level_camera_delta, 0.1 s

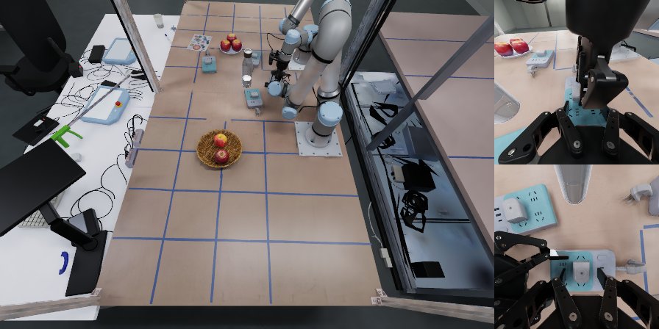R 233 972 1195, -14 99 1, 12 0 99, 68. L 231 976 1157, 18 58 80, 98 0 -21, 68. Camera 1024, 3 87 49, 100 -4 0

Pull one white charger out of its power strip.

R499504501500500500499 L500503502500500500501
